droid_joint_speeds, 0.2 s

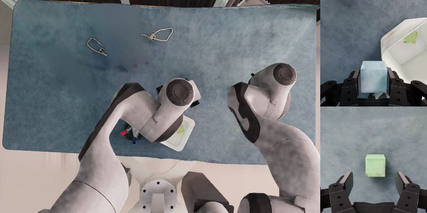R joints -6 22 -1 -124 0 146 69, 561 -324 90, 0 -1 -100, -85 52 -1, 58. L joints -12 1 -17 -130 4 126 -20, 438 10 220, -4 9 -100, -84 -54 -1, 32. Camera 365 20 1170, 8 1 -100, 12 -99 0

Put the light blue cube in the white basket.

[0.00, 0.00, 0.00, 0.00, 0.00, 0.00, 0.00, 0.32, -0.12, -0.25, -0.11, -0.21, -0.09, -0.05, 0.14, 1.00]
